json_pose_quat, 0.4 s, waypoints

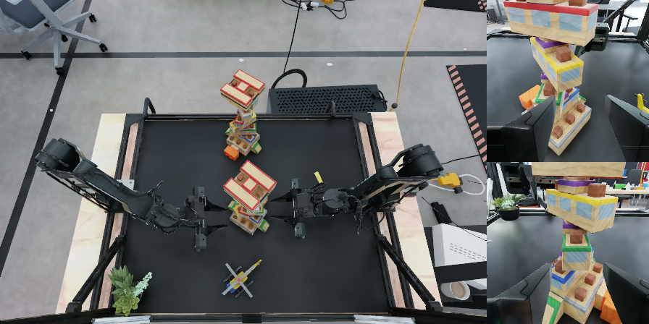R -52 -82 107, 1 98 -17, 100 -1 0, 45. L -89 81 143, 8 -95 -31, -100 -9 3, 45. Camera -295 17 1010, 41 0 -91, 0 -100 0
{"right": {"position": [-0.052, -0.082, 0.107], "rotation": [0.452, -0.543, -0.541, -0.457], "gripper": 0.045}, "left": {"position": [-0.089, 0.081, 0.143], "rotation": [0.406, 0.605, -0.538, 0.424], "gripper": 0.045}}

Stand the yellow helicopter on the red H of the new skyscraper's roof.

{"right": {"position": [-0.052, -0.082, 0.105], "rotation": [0.451, -0.543, -0.542, -0.456], "gripper": 0.046}, "left": {"position": [-0.189, 0.070, 0.109], "rotation": [0.258, 0.766, -0.484, 0.335]}}
